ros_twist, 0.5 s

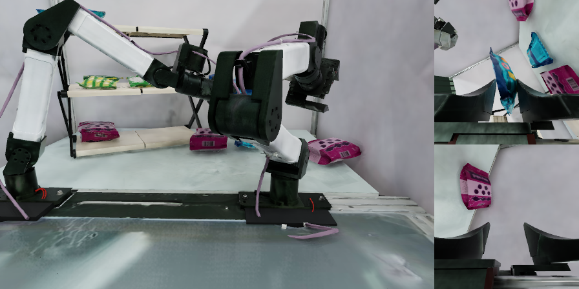R 205 -450 239, 84 -39 -37, 26 -30 92, 84. L 264 -197 230, 49 -82 -29, 16 41 -90, 46. Camera -605 -178 324, 96 4 -28, 4 -100 0

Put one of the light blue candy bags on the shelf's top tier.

right_twist: {linear: {x: 0.000, y: 0.000, z: 0.000}, angular: {x: 0.00, y: 0.00, z: 0.00}}
right_gripper: {position: 0.084}
left_twist: {linear: {x: 0.050, y: 0.135, z: 0.221}, angular: {x: -0.10, y: -0.20, z: 0.58}}
left_gripper: {position: 0.005}
